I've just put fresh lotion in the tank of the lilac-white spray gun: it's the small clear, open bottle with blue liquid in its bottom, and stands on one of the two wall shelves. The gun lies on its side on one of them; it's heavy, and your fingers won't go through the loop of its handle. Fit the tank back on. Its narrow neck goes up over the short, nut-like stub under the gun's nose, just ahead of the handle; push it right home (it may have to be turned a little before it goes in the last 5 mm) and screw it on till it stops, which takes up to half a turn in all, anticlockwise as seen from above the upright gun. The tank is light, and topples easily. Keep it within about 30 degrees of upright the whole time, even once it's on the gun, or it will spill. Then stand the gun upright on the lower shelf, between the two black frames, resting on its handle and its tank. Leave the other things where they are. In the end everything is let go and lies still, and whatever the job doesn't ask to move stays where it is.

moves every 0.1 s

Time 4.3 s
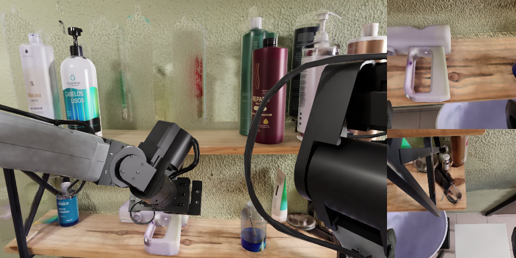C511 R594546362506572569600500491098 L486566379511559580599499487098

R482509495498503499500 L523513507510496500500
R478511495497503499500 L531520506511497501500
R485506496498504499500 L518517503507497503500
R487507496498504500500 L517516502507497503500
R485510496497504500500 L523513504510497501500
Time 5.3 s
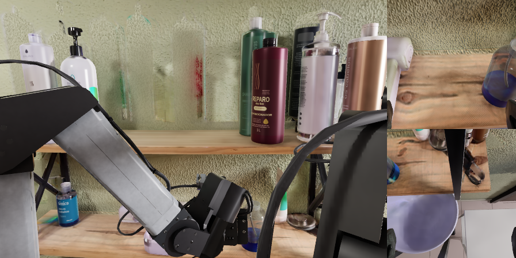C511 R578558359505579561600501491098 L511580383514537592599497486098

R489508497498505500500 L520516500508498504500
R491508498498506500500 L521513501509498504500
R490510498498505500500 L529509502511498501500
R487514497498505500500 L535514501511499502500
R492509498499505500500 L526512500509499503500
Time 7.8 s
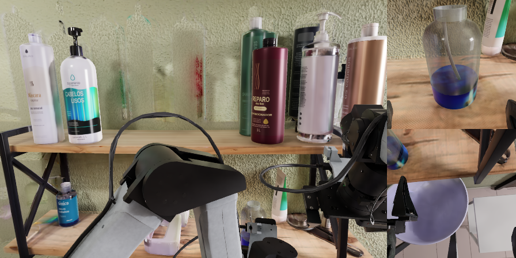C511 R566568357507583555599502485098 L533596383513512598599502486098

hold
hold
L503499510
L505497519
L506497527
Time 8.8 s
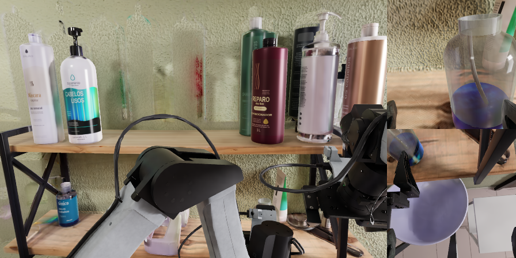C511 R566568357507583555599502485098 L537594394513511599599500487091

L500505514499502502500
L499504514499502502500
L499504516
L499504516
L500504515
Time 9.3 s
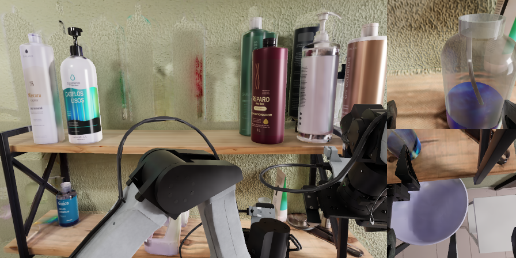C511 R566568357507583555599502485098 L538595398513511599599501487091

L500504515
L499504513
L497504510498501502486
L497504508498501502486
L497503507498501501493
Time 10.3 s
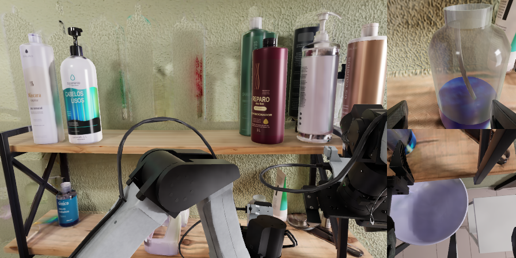C511 R566568357507583555599502485098 L537596401514513598599503486069

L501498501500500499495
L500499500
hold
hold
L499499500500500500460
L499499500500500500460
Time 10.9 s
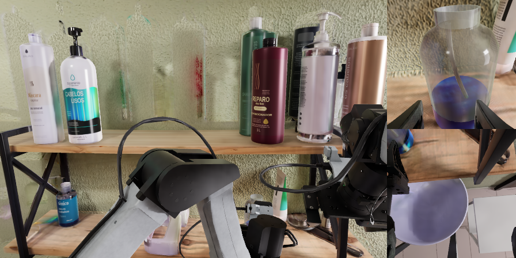C511 R566568357507583555599502485098 L537596401514513598599502486037

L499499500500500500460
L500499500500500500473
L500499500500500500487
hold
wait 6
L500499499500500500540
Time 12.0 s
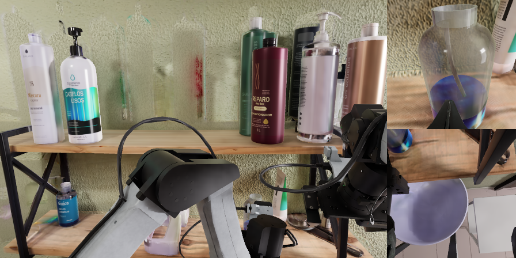C511 R566568357507583555599502485098 L537596401514513598599503486000

L500499499500500500540
L500499499500500500540
L500499500500500500540
L500499500500500500540
L501499501501500499530
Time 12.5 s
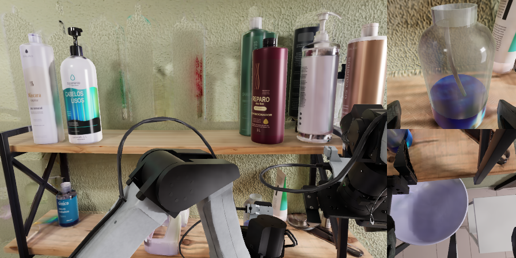C511 R566568357507583555599502485098 L537596401514513598599503486088

L501499504501500499514
L502499506500500500505
L504499513
L506499517
L506500514
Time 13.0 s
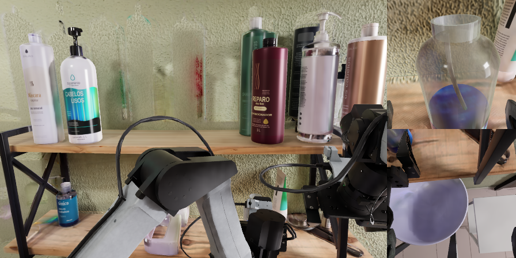C511 R566568357507583555599502485098 L538594405513513598599501486097

L505505512
L505510511
L505512511
L504514511
L503516507499501503500
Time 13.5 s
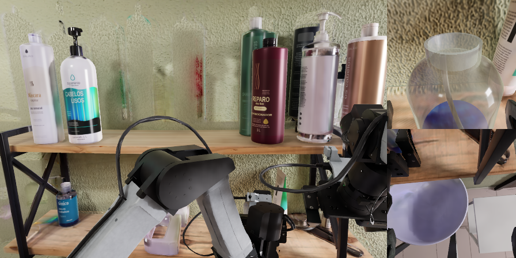C511 R566568357507583555599502485098 L539592409513512598599500486097

L504515507499501503500
L504515508499501503500
L504514509499500503500
L503515507499500503500
L502515504499500503500
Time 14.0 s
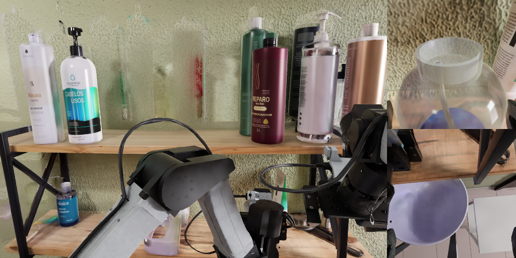C511 R566568357507583555599502485098 L540593412514511598599499486097

L501515502499501504500
L501515501499500504500
L501515501499500504500
L500514501499500504500
L500512501499500504500
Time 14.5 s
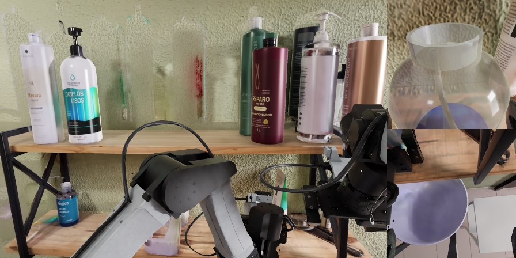C511 R566568357507583555599502485098 L541595412514513598599501486097

L500506501
L500502501
hold
hold
hold
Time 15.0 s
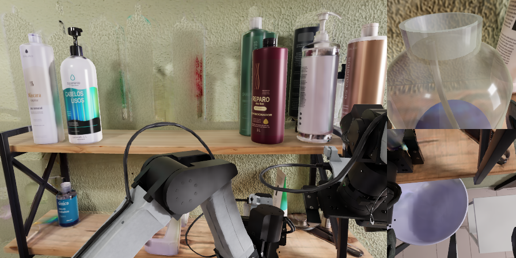C511 R566568357507583555599502485098 L541596412514513598599502486097

L500500500500500499479
L500500500500500499479
L500500500500500499490
hold
hold
hold
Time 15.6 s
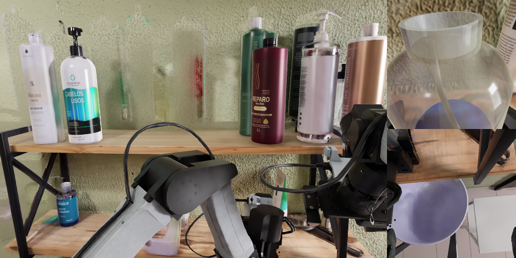C511 R566568357507583555599502485098 L541596412514513598599502486077

L500500500500500499489
L500500500500500500489
L500500500500500500494
hold
hold
hold
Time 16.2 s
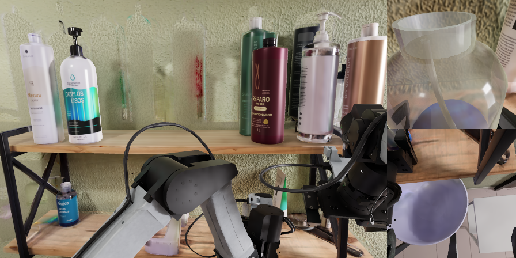C511 R566568357507583555599502485098 L541596412514513598599502486068

L500500500500500500460
L500500500500500500460
L500500500500500500460
L500500500500500500460
L500500500500500500460
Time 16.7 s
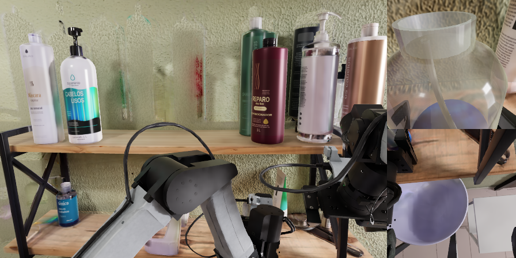C511 R566568357507583555599502485098 L541596412514513598599502486068

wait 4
L499492496
L497485492
R499502501 L487478485
R498503502501499500500 L477471477500502500490
R498505503 L471464474
R499505501 L482466481502502497490
R497506502500500500500 L484464480502503496490
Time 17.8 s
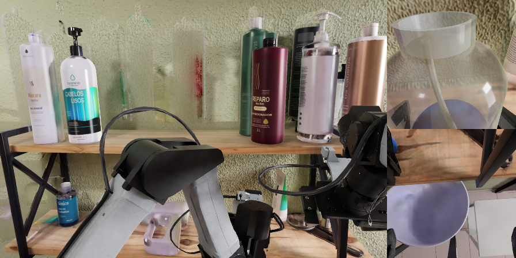C511 R566569359506582557599501487098 L532591406514515598599505485068

R496506503 L481466475502503497490
R495508503501501500500 L476462470502503497490
R499506501 L484466479503502496490
R498506501 L485466476502503496490
R496506504501502501500 L483470471501503498490
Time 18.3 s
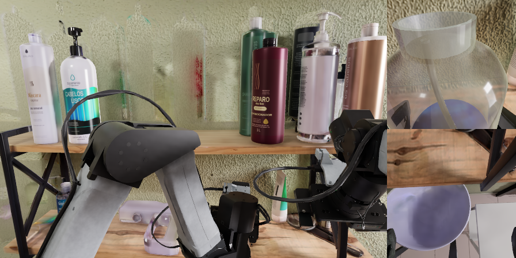C511 R564570360506581558599501489098 L524584400515514598599504485068

R494508505 L478467465501504498490
R497507502 L487471474502503497490
R496507503500503501500 L485474474501503498490
R494508505501502500500 L481477470
R491510506 L475472465501503499490
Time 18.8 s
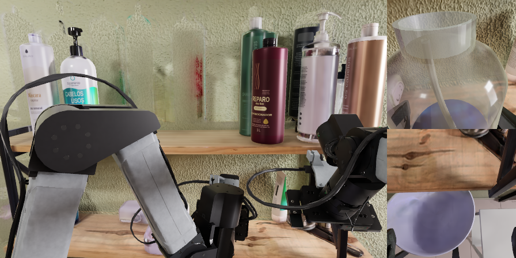C511 R559571363504579561600502492098 L515574390518515597598504481068

R495509503499503500500 L483474474502502497490
R494509505500504501500 L481477475
R491511508500503501500 L477480473500502500490
R487513509500503501500 L471473468
R493511505499504500500 L479475477502501497490
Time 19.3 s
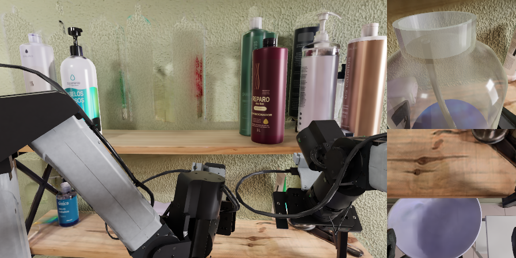C511 R554574367501577564600503494098 L508564381521514597597503478068

R491512506500504500500 L481474480502501497490
R487511509501504501500 L478477481500502500490
R481515511501503501500 L474468478
R481515511501504500500 L475460482502503496490
R481515510501504500500 L477461485502504497490
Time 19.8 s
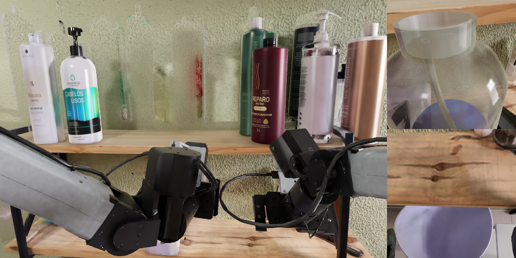C511 R545576371498575567600504497098 L499554376522514597597504478068

R482513510501505500500 L480460489501504498490
R492510506501505500500 L488468494502503497490
R491510507501505500500 L488461497503503495490
R486509508502504499500 L484462497502503498490
R480510511502503499500 L480453497503504497490
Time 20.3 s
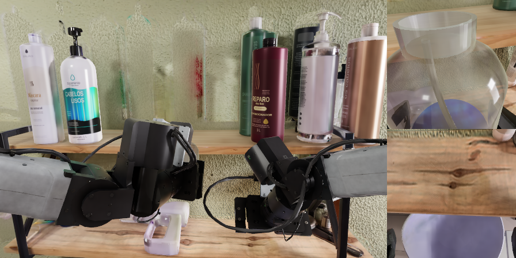C511 R535580375497572569600505499098 L492542374524517596597504475068

R490509507501504499500 L487459497504504495490
R488506509503505499500 L487461499504504497490
R481504512504504499500 L485465500502504500490
R474507515504503499500 L480457501503505499490
R485502512504504500500 L487462498504505497490
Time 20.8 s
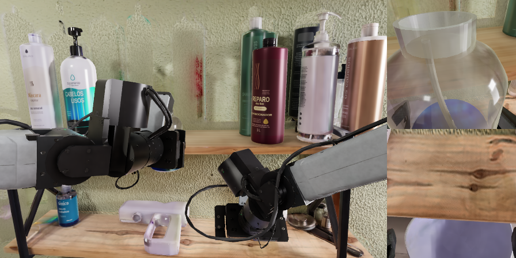C511 R526585379497571570600504500098 L484529376525516596597502475068

R481496516506505500500 L490465502504506497490
R473493522507505501500 L491471508502506500490
R465495526507504500500 L488467512502506500490
R478494519506504500500 L495474506502507500490
R478494520506505500500 L498479507502507500490
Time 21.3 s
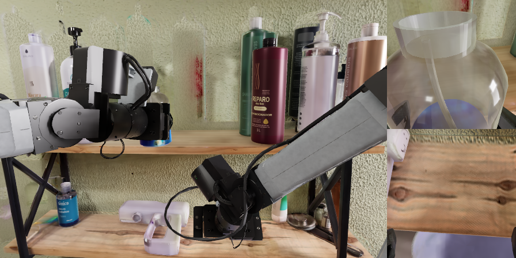C511 R515587384498567574600503500098 L478519382526515595596500473068

R473494523507505500500 L498483512502507500490
R465495528507504500500 L495482518502506501490
R477495520506504500500 L499485510502507501490
R478495521506505500500 L501485509503507500490
R473495524506505500500 L499487512504507500490
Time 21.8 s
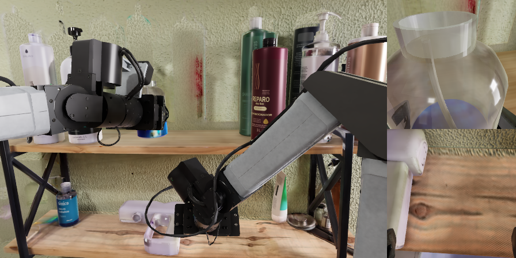C511 R503588391500563577600502499098 L475517390529517594596499471068

R465497528506505500500 L496487518504506500490
R476497520505504500500 L499488510503506500490
R477497521504504500500 L501489508504506500490
R473497525504505499500 L499488510505506500490
R468499528504504499500 L497491514504505501490
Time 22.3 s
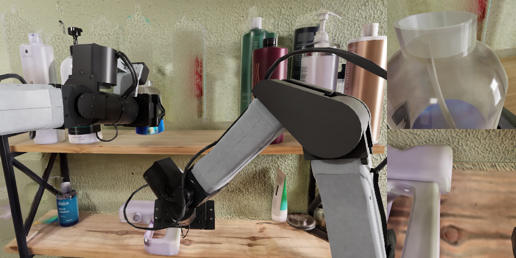C511 R490588400501560580600501497098 L472517398532517593595498468068

R478501519503504499500 L499492509503505501490
R484502516503504498500 L502491505504505501490
R485501516503504498500 L502489502505504500490
R485502516502504498500 L501490502505504500490
R488502514502504498500 L501492502504503501490
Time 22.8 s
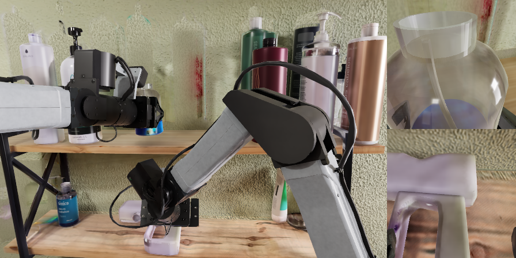C511 R483590406504559581600499496098 L471518402534517592594498465068

R490501512502504499500 L501493501504503501490
R491500510502503499500 L501492500504503501490
R493501509501503499500 L501492499504502501490
R493501509501503499500 L501493499504502501490
R493502509501503499500 L501493500504502501490
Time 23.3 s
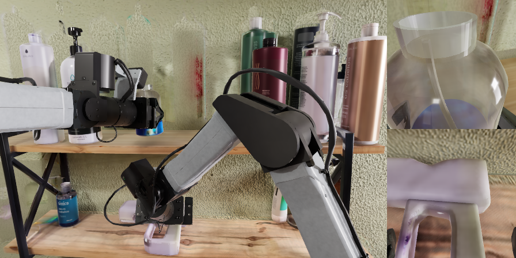C511 R479590408504558581600499495098 L471519404536516592593498464068

R493502509501503499500 L500494500503502501490
R495502507501503499500 L501495499503502501490
R498501505501503499500 L501493497503502501490
R499501504501502499500 L501492496504501501490
R500500504 L501492496504501501490
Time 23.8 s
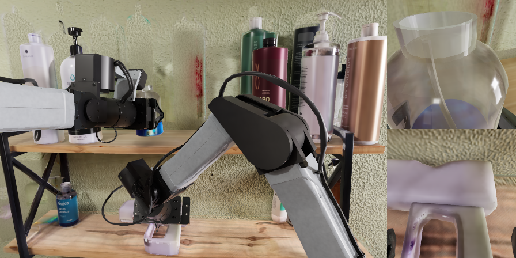C511 R478591410505558581600499495098 L470519405537516592593498463068

R500500503 L501492496503501501490
R499500503 L501494496
R500501503 L501494496
R500501502 L500494496
L500495496
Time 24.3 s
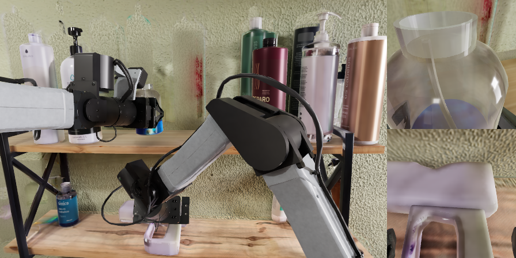C511 R478591410506557582600498494098 L471518405537515592593499463068

L500496497
hold
hold
hold
R498501502 L501502502
R497502505 L501504504
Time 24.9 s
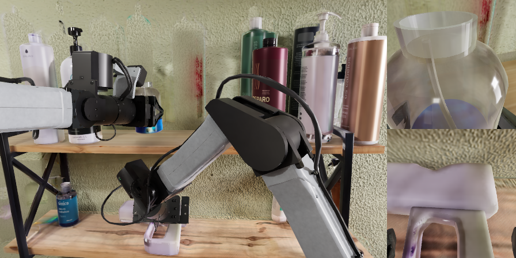C511 R477591411507557582600498493098 L470517404537514592593499463068

R496503506499499501500 L502506506
R498503505 L502507507
R499505506 L502510507
R500506507 L502514508
R500508508497499501500 L502516508
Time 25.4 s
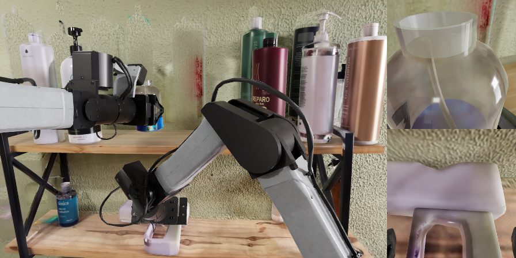C511 R476592412507557582600498493098 L471516405537511592593500463068

R499505507 L501518507
R500505507 L501521506497500501490
R502507507 L501524506496500501490
R502509506 L501526507496500501490
R502510507 L501525507496500501490
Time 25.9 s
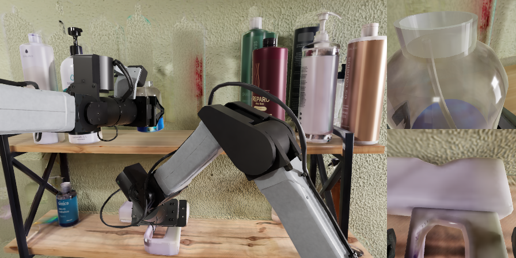C511 R476595413507559581600498493098 L471517406537510592593500462068

R501508507498499501500 L501525506495500501490
R501507507 L500525506495500501490
R501508507498499501500 L500524505496500501490
R501509506497499501500 L500524505496500501490
R501509505498499501500 L500524505496499501490
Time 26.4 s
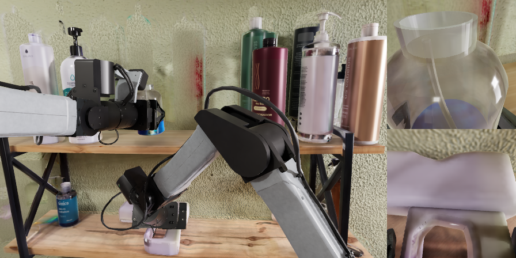C511 R476598414507560580600497493098 L471519406538510592593500462068

R501509506 L500523505496499501490
R501509505 L500523505496499501490
R502508505 L500523505495499501490
R502506505 L499522505495499501490
R502504504 L499521505496499501490
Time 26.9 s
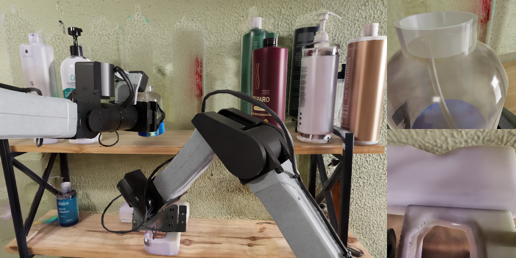C511 R476600415507560580600498493098 L471519406538510592593500462068

R502503504498498501460 L500521505496499501490
R502503504499498501460 L499521505496499501490
R499502503499498503460 L499520505496499501490
R499502503499498502460 L499517504496499501490
R500500500500500500460 L500500500500500500490
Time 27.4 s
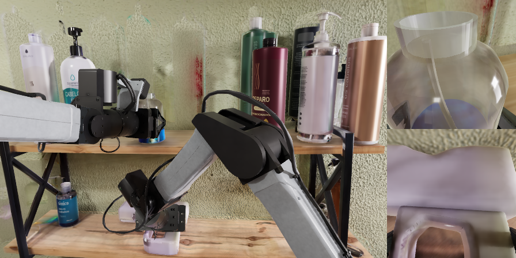C511 R476600415508560580600496492087 L471524407538513592593500462068

L500500500500500500490
hold
hold
R501499496 L500499500500500500524
R502497492500498500490 L500499500500500500524
R507498486500492500490 L500499500500500500519
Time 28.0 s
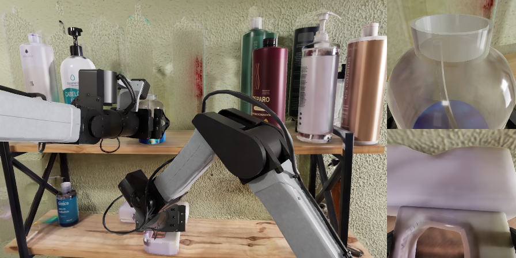C511 R476600415508559580600496493087 L471524407538513592593500462090

R512498481499487500490
R519498476497482499490
R523499474496478498490
R527498477497477498490 L500499500506497498500
R529498480497476498490 L499498500512494496500
